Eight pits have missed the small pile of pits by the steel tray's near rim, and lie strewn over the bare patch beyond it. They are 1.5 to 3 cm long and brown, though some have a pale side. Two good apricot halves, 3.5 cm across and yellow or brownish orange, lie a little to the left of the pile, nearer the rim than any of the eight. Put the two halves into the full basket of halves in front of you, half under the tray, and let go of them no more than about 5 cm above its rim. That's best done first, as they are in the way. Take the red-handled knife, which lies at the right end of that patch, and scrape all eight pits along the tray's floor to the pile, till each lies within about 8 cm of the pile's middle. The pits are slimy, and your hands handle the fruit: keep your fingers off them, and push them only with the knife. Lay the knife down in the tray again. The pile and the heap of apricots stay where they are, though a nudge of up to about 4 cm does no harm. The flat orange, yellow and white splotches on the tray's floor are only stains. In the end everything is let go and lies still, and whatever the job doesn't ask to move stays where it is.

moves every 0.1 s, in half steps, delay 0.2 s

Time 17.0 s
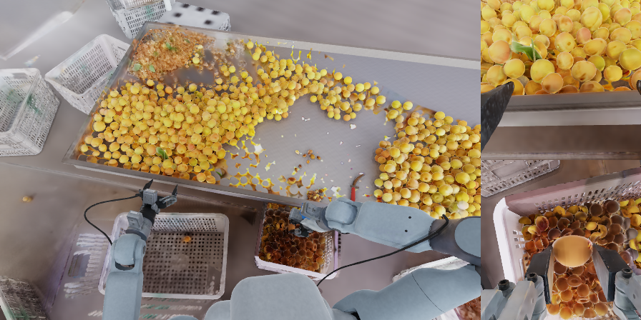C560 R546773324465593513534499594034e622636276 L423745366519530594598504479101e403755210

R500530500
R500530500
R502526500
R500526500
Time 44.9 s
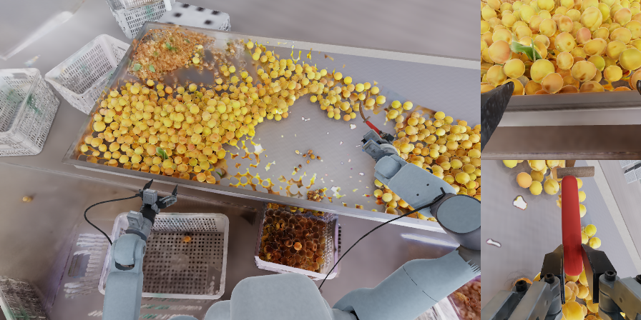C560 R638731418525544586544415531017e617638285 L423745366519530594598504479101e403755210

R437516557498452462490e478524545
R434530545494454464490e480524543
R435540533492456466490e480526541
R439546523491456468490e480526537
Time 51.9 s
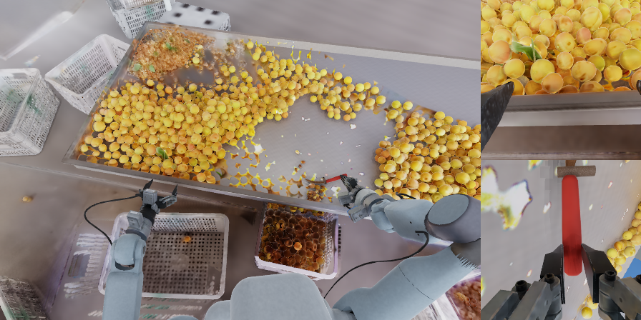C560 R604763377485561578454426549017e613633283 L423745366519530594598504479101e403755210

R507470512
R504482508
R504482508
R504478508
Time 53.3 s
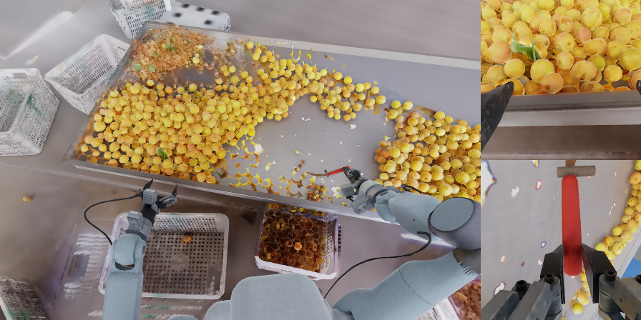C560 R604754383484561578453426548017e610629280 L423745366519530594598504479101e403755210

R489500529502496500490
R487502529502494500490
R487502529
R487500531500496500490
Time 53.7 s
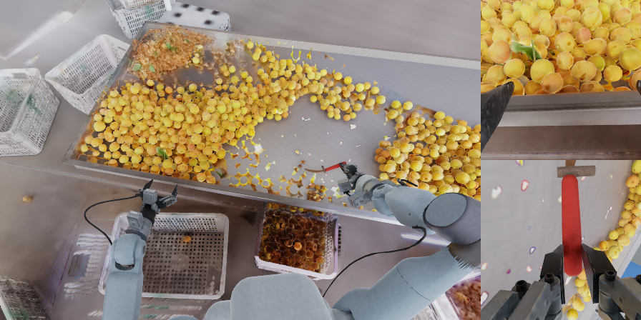C560 R601755388482560578452426547017e609631284 L423745366519530594598504479101e403755210

R487502529
R489500531500496500490
R487502529
R491500522
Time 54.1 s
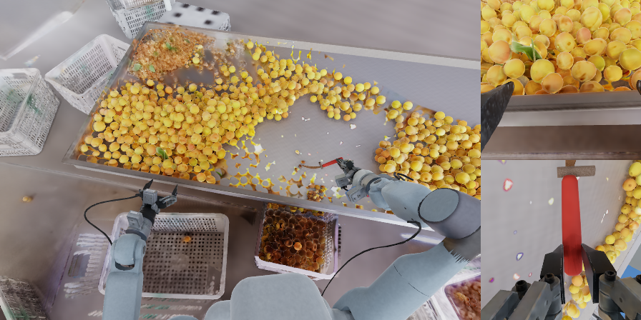C560 R599755394480561577451426546017e609633287 L423745366519530594598504479101e403755210

R489500521500496500490
R489502525
R489502531502496498490
R485502531502496500490
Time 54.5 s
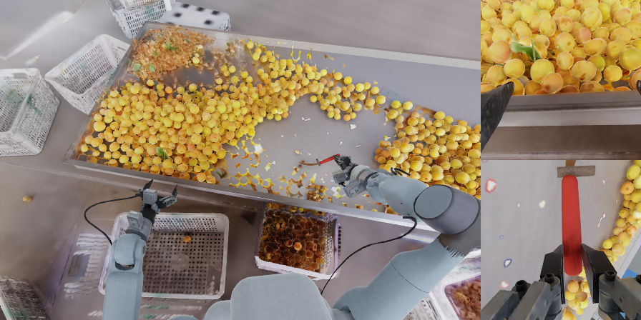C560 R597756398479561577450426545017e608635290 L423745366519530594598504479101e403755210

R485502529500496500490
R487500529500496500490
R487500531500496500490
R491500524
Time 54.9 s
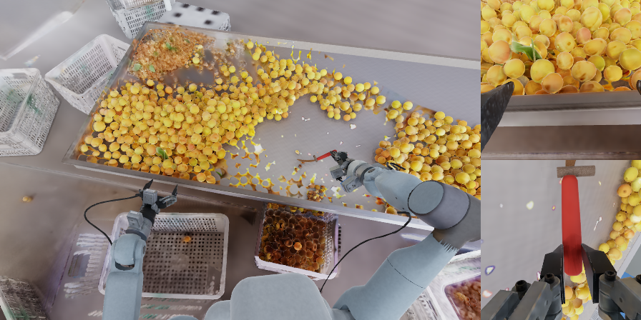C560 R595756403477560576449426543017e607637293 L423745366519530594598504479101e403755210

R489500525500496500490
R487502527
R489502531502496500490
R487500531502494500490
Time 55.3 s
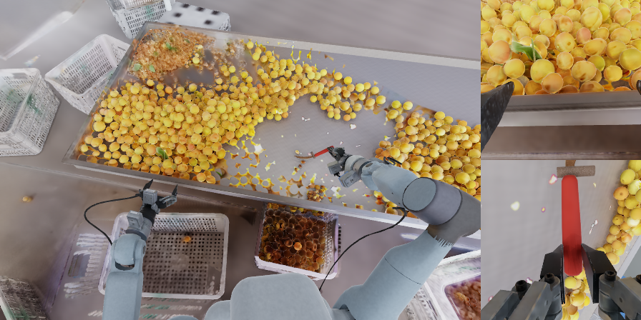C560 R593756409475561575448426542017e605639296 L423745366519530594598504479101e403755210

R487500529
R485500531500496500490
R485502529
R491500526500498500490
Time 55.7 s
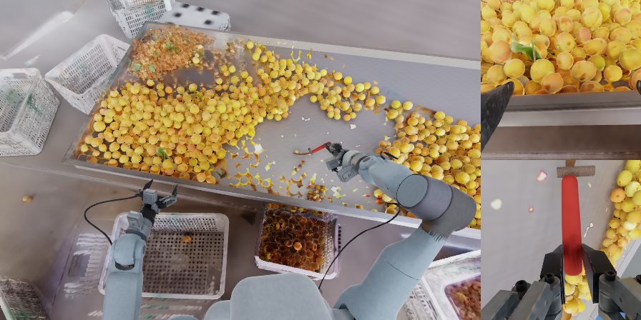C560 R590757414472561575447426540017e604642300 L423745366519530594598504479101e403755210

R489500525500496500490
R489500527
R489500527502496500490
R489500525
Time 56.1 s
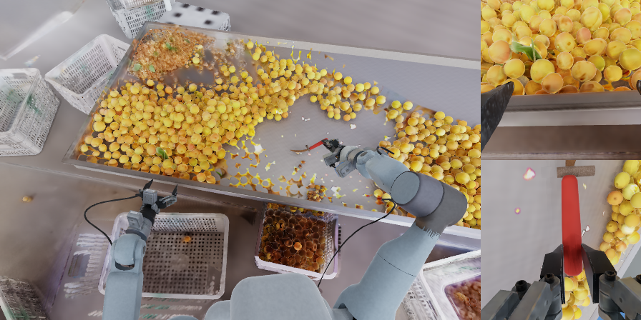C560 R588757419471561574446426540017e603644302 L423745366519530594598504479101e403755210

R491500522500496500490
R489500521
R493500520
R493502516
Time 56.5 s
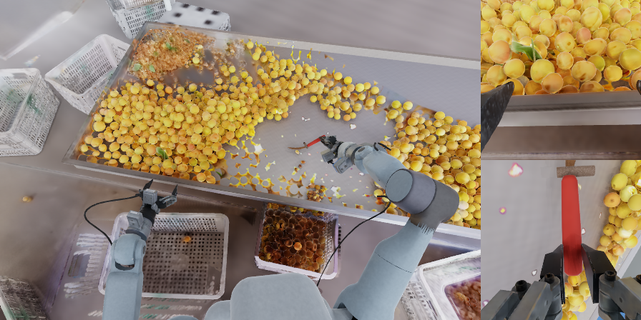C560 R586757423469561573445426538017e602647305 L423745366519530594598504479101e403755210

R493500514500498500490
R493500512
R495500512
R492500510500498500490
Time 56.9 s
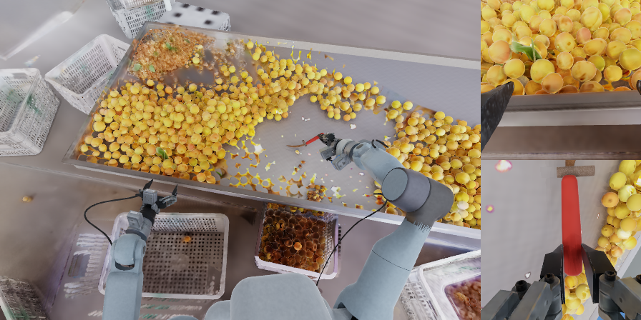C560 R585757426469561573444426538017e601648307 L423745366519530594598504479101e403755210

R492500510
R494500510
R494502510500498500490
R494500510
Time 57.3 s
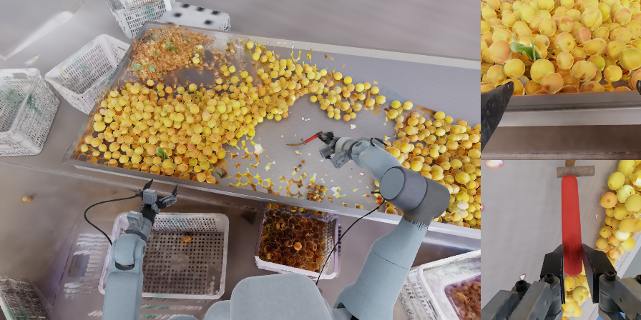C560 R584757428468561573444426537017e600649308 L423745366519530594598504479101e403755210

R494500510
R494500510
R494502510500498500490
R494502510
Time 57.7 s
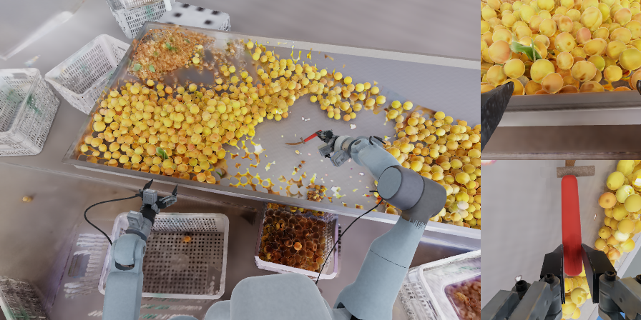C560 R584758430468561573444426537017e599650309 L423745366519530594598504479101e403755210

R494500510
R494500506
R496500502
hold
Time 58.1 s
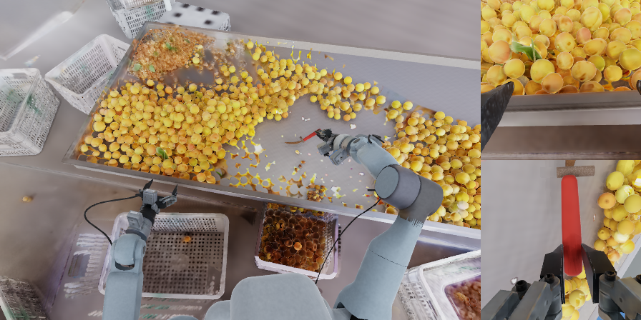C560 R583758431467561572443426536017e599652310 L423745366519530594598504479101e403755210

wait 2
R498512498
R498524496502500500490
R500526496
R500528492502502500490
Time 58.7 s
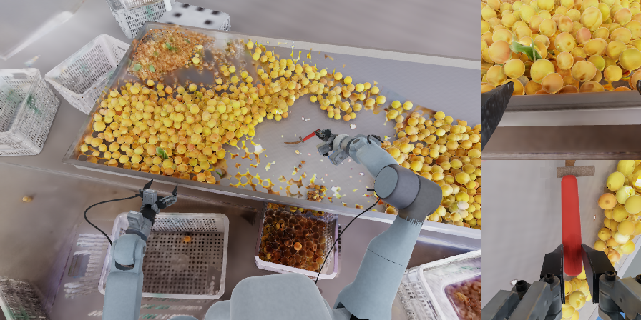C560 R583759431468560573443426536017e599652310 L423745366519530594598504479101e403755210

R500528494
R498524492
R499512484500502500490
R501502476
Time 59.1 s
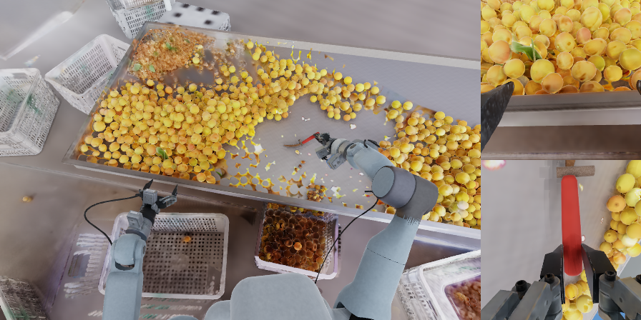C560 R583765430468560574443426536017e599654311 L423745366519530594598504479101e403755210

R503504468
R505502468
R502502466
R502502466
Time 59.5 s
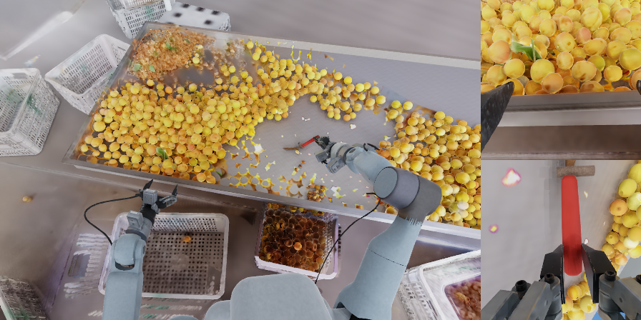C560 R583765426469559574443426536017e599652310 L423745366519530594598504479101e403755210

R502502466
R503502476
R501502476
R503502472500498500490
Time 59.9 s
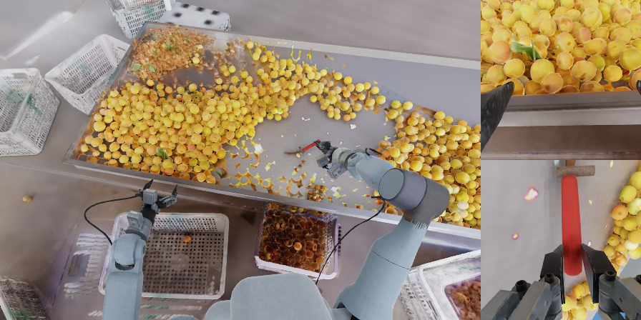C560 R583765420469559574443426536017e601649307 L423745366519530594598504479101e403755210

R502502466
R502502466
R501502476500498500490
R501502476500496500490
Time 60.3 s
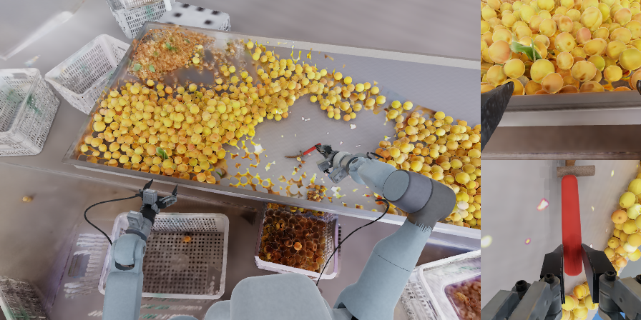C560 R583765415469559574443426535017e602647305 L423745366519530594598504479101e403755210

R503502472500494500490
R502502466
R502502466498496500490
R499502476
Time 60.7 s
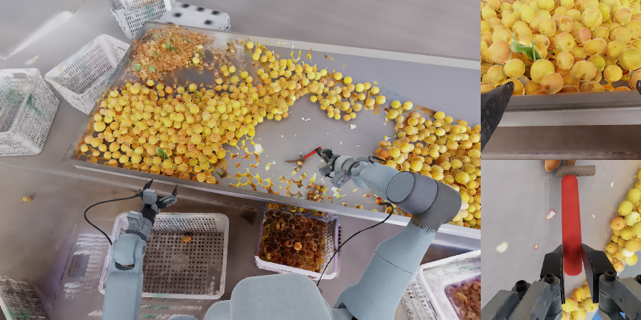C560 R582765410466559573442426533017e603645303 L423745366519530594598504479101e403755210

R501502476500494500490
R499502470500490502490
R503502468500490502490
R501502470500490500490
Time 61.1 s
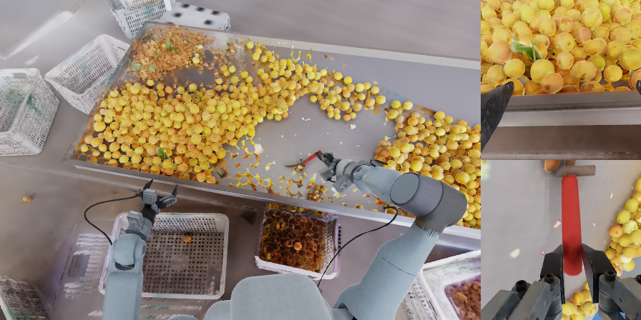C560 R582765404462559571440426530017e604644302 L423745366519530594598504479101e403755210

R499502468500486500490
R497502468498482500490
R501502468498480500490
R503498484500488500490
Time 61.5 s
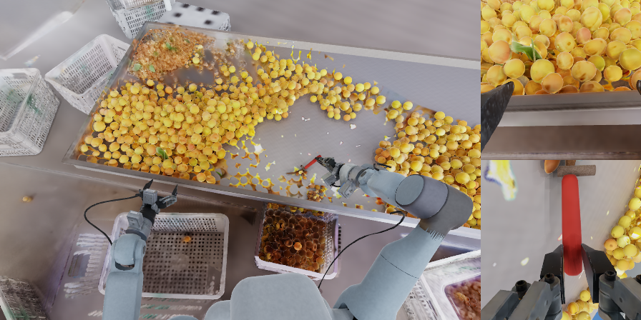C560 R581765399456560567437426524017e606644300 L423745366519530594598504479101e403755210

R503498486502484500490
R493498478502470500490
R497502480500466500490
R499500488500466500490
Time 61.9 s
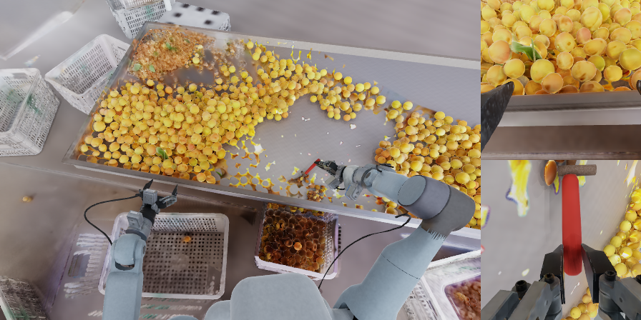C560 R579765393446560559434426515017e607645300 L423745366519530594598504479101e403755210

R498498494500470500490
R496498498502472500490
R494498500502476502490
R496500502500482502490
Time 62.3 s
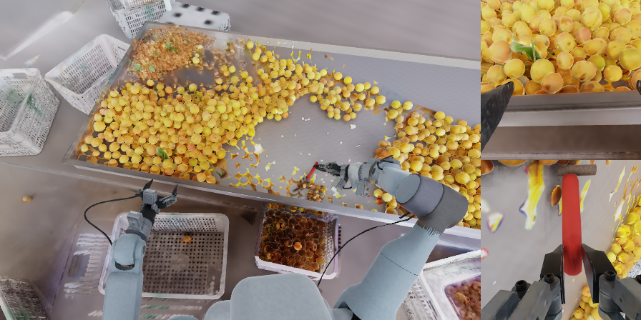C560 R577765390433560544433426499017e608650303 L423745366519530594598504479101e403755210

R500500502500488500490
R500498502502490500490
R492490506
R487484513
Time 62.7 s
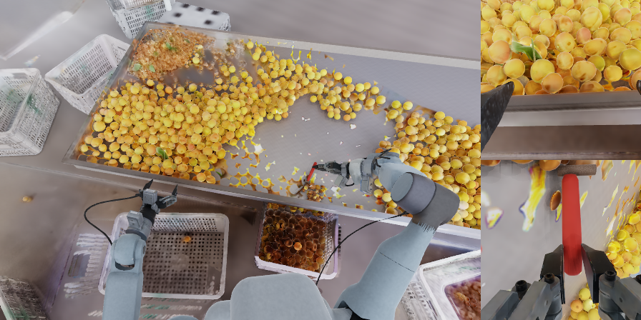C560 R576765389428560536434426490017e608654306 L423745366519530594598504479101e403755210

R483476517
R487478515
R489478515496504498490
R489476515490508496490
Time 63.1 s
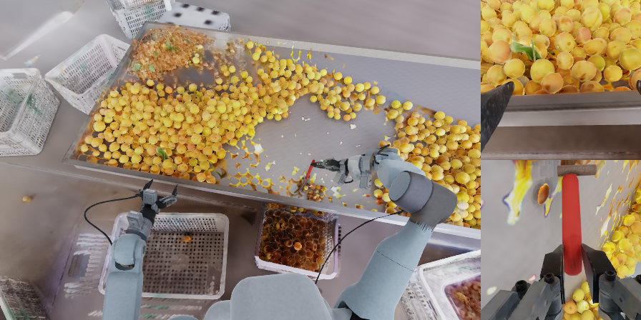C560 R573762391427559534434426489017e606652306 L423745366519530594598504479101e403755210

R488476511492506496490
R496490504484512493490
R502504500474522491490e446472506
R498504498471522489490e436472511
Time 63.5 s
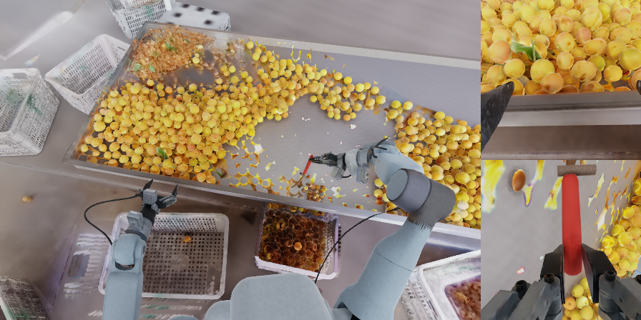C560 R572758394431563534432427498017e602649306 L423745366519530594598504479101e403755210

R502508494469520487490
R506506496471522489490
R504506500477526487490
R494496500482512499490e734598407
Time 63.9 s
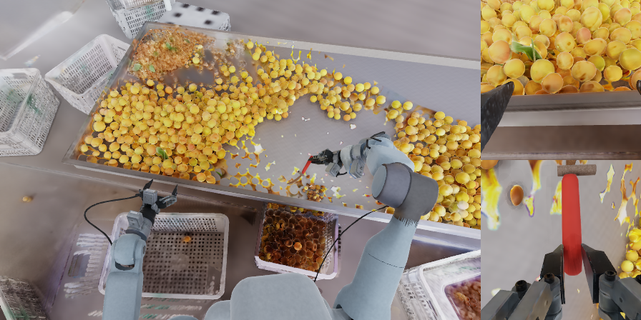C560 R573761394444577530427437527017e598647306 L423745366519530594598504479101e403755210

R482492501478510501490e711642430
R497480512474520497490e621604468
R507472518470528493490e536552500
R507484514468528491490e487518523
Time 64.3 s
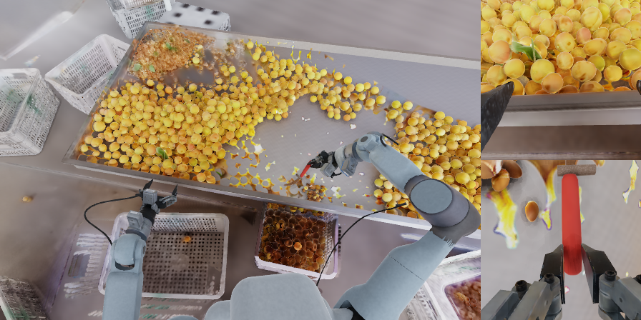C560 R571765392450583524428444541017e617654299 L423745366519530594598504479101e403755210

R502502510471522489490
R504510506473522489490
R506510506473524487490
R510512504471524487490e468526536
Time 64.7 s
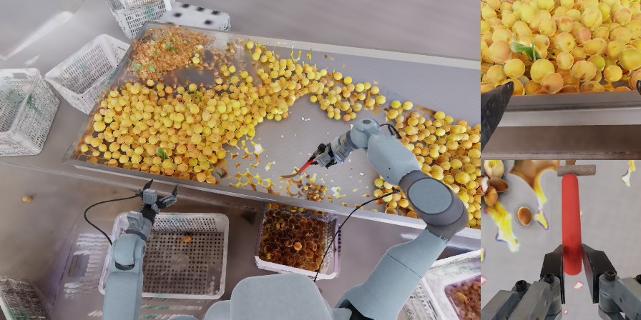C560 R571763394459590511436462567017e616660304 L423745366519530594598504479101e403755210

R506510506471522489490e468536538
R502508508474522491490
R502504510486514493490
R504504508486514493490
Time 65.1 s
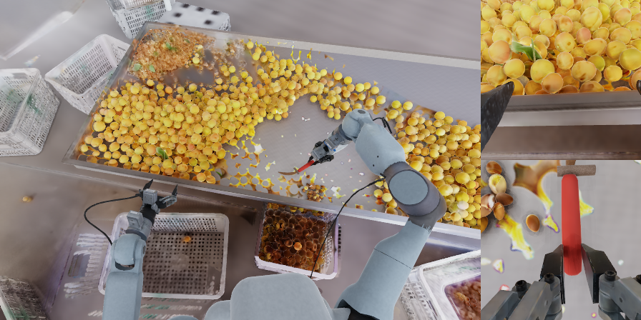C560 R572765393468595497446484583017e608664311 L423745366519530594598504479101e403755210

R506506504478518491490
R500506506482514493490
R504504510490512494490
R508502506496508498490
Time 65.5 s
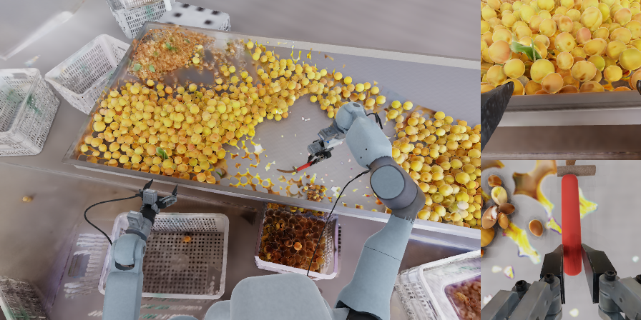C560 R572767394472595487454498589017e601669316 L423745366519530594598504479101e403755210

hold
hold
hold
R506498504508498500490
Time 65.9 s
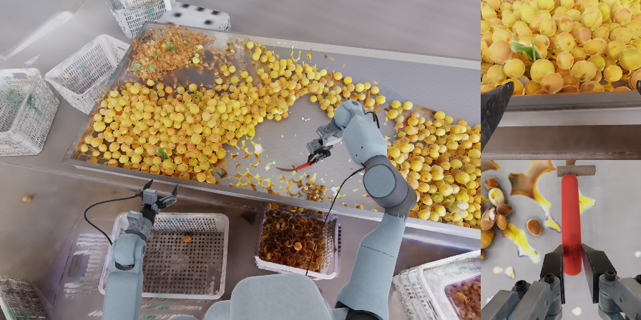C560 R573767394472595487457500590017e600669317 L423745366519530594598504479101e403755210

R512496503514498499490
R518492499524494499490
R520494499530492499490
R520492493530492501490
R518494491532492501490
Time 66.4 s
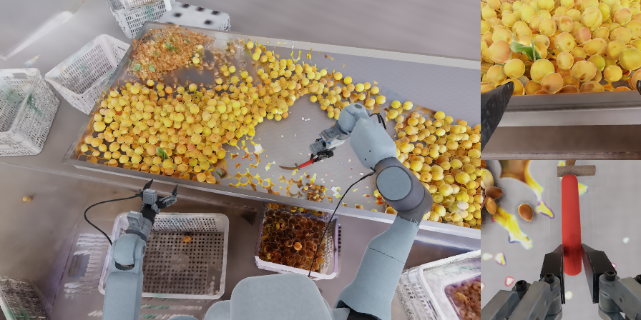C560 R577765397473596503454484588017e607663311 L423745366519530594598504479101e403755210

R520494493532492501490
R518494491532490501490
R518492493532490501490
R518492493532492501490
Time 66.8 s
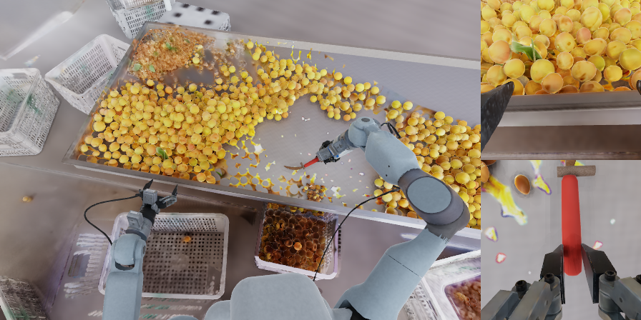C560 R582763399473593526449463578017e619656299 L423745366519530594598504479101e403755210

R516494495534492500490
R516494495534492500490
R516494493532492503490
R518494495532492503490
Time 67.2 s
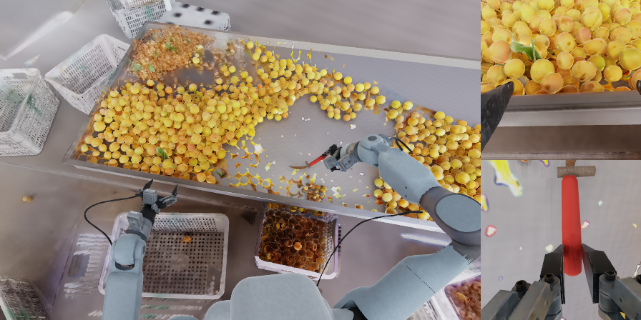C560 R587761400472583548445445563017e630656287 L423745366519530594598504479101e403755210

R520494497534492500490e538518452
R518494497534492500490e534520456
R514498495530494501490
R512504495528494501490
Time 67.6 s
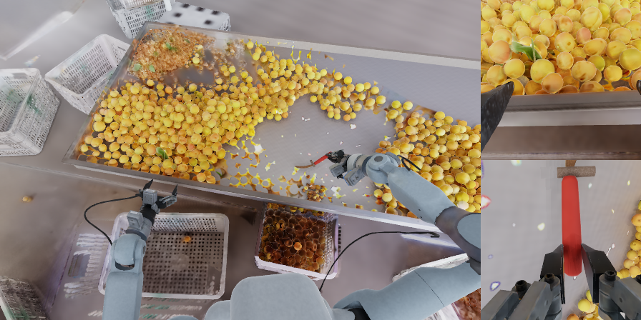C560 R592759401469571564442433546017e637659278 L423745366519530594598504479101e403755210

R508514494518496501490
R508526492506498502490
R504530492
R504530494
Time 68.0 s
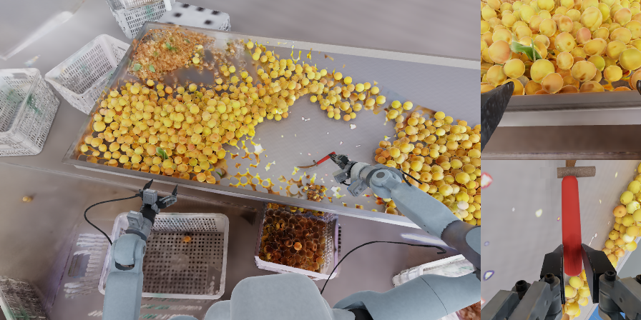C560 R594760400466559574441426532017e642665273 L423745366519530594598504479101e403755210

R504524496
R501512486
R499502476
R497504472
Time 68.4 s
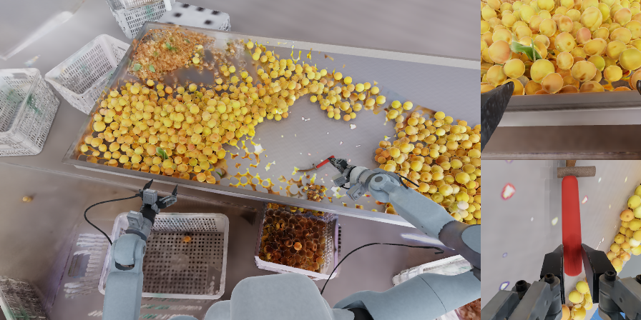C560 R595764399466559574441426532017e643667273 L423745366519530594598504479101e403755210

R495504472500496500490
R497504468
R498504466
R497504476
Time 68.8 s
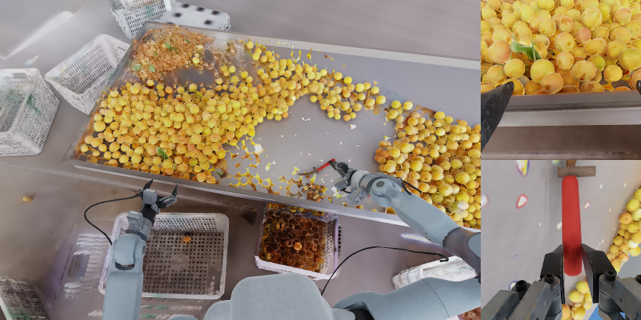C560 R595765394465558574440426531017e645668268 L423745366519530594598504479101e403755210

R497502476
R497502470500496500490
R497502476
R497502478
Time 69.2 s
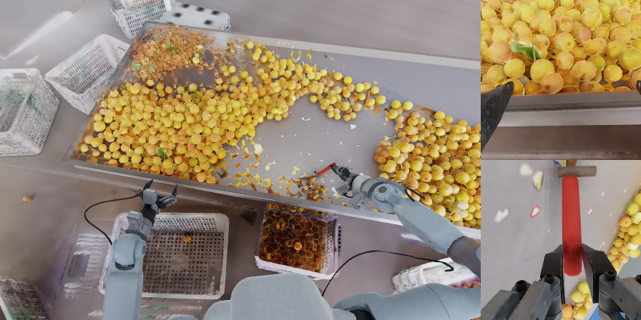C560 R595765389465558573440426530017e647670263 L423745366519530594598504479101e403755210

R497502476
R494494490e500494494
R492486508e493482512
R493478520
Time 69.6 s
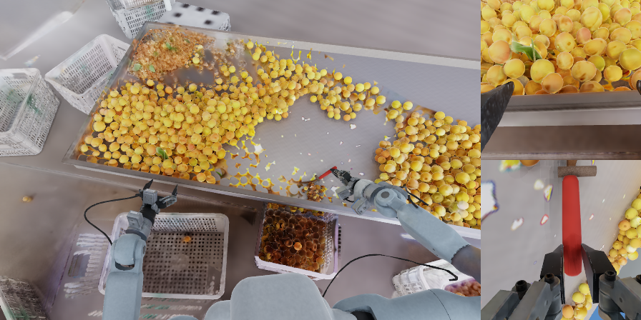C560 R595765385464558573440426530017e649671259 L423745366519530594598504479101e403755210

R495482518
R493480516496500498490
R491480512492500498490
R489472517492498498490
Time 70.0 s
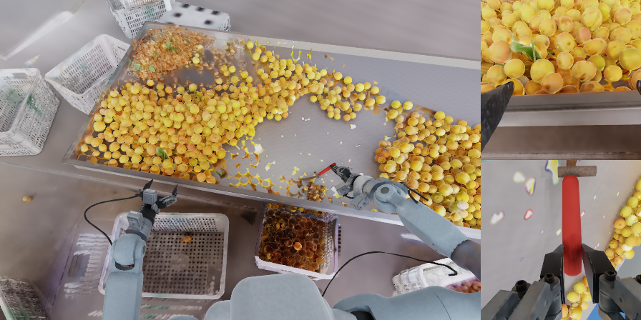C560 R594762388464560572440426531017e647667262 L423745366519530594598504479101e403755210

R492482510494500498490
R488492509482502497490
R482504505468502495490
R476500511466502494490
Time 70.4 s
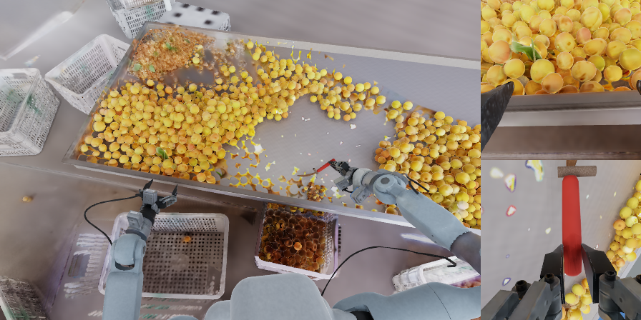C560 R592759390465567566440430539017e642661268 L423745366519530594598504479101e403755210

R480508509464504494490
R478512507464502494490
R480510511466502494490
R490506508482502495490
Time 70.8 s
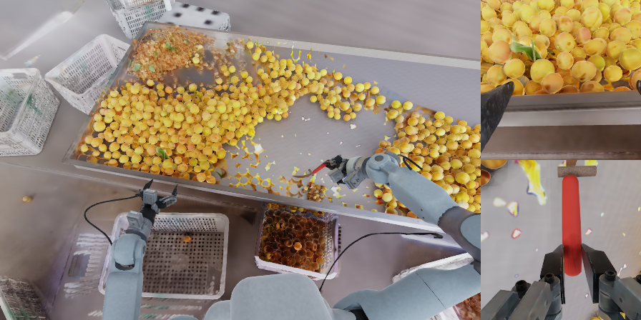C560 R586760391469583546439445558017e633653280 L423745366519530594598504479101e403755210

R492504508482502497490
R488510501472504497490
R486504511480500495490
R490504510482502495490
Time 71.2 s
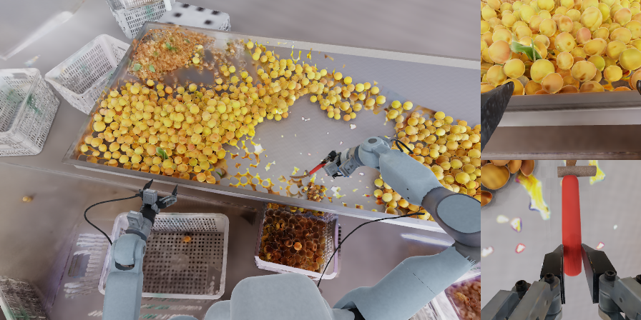C560 R583762390471590532440456567017e624650289 L423745366519530594598504479101e403755210

R490508504478502497490
R486506509480500497490
R494504510488502497490
R494504508488502497490
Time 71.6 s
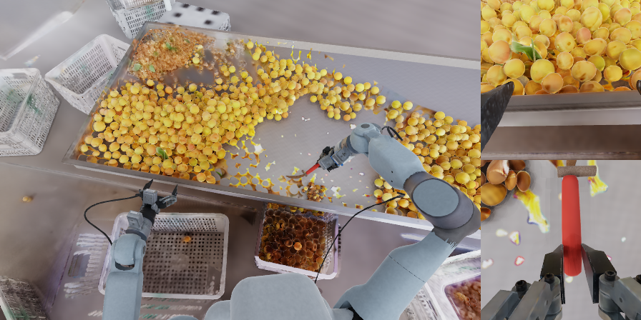C560 R580764391473595516439470574017e615651299 L423745366519530594598504479101e403755210

R492504502484502499490e487528527
R490504506486502499490e489532527
R492502506488502499490
R492502506488500497490
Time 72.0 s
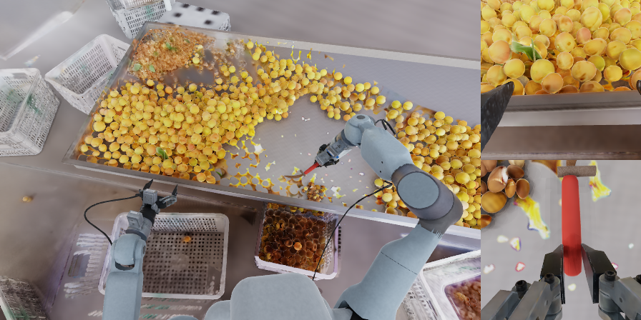C560 R578765391474596506440479577017e610655305 L423745366519530594598504479101e403755210

R494502506494500498490
R496502506494502498490e497522514
R494502500490502498490e493528518
R490504504488502501490
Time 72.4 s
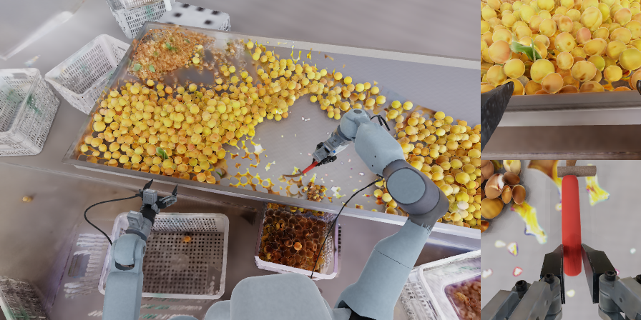C560 R577765392476597500440486579017e606659310 L423745366519530594598504479101e403755210

R492504504488500499490
R494504506488500499490
R494502506492502498490
R494504506492502498490
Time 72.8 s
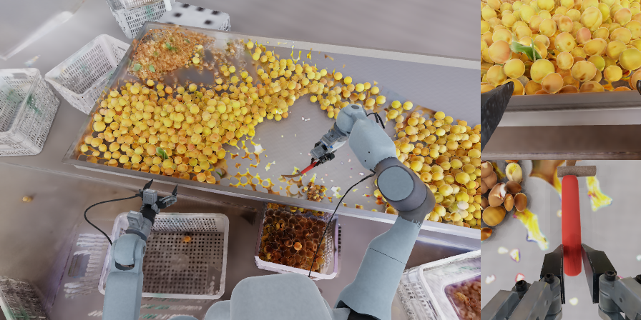C560 R575766392476597490441494580017e603665314 L423745366519530594598504479101e403755210

R492502502488502499490
R494504504490500498490
R498502506
R502500504
